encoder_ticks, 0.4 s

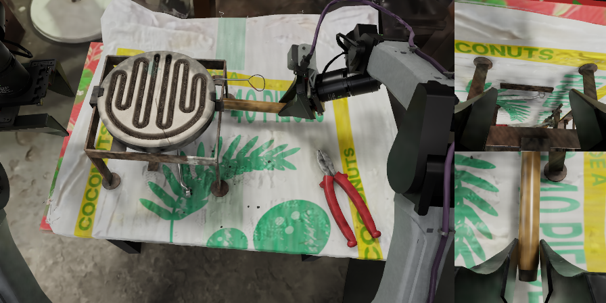R joints -5 138 108 -58 -61 -88, 476 -136 55, 10 87 -49, 99 -10 2, 25. L joints 17 130 122 -83 3 -77, 423 312 114, -1 -6 -100, 100 6 -1, 87. Camera 73 8 646, 44 -3 -90, -2 -100 2
1995,3614,3282,1391,1358,1050,25,2241,3532,3436,1106,2083,1177,87

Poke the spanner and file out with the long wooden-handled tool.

2003,3645,3285,1411,1349,1061,22,2241,3532,3436,1106,2083,1177,87
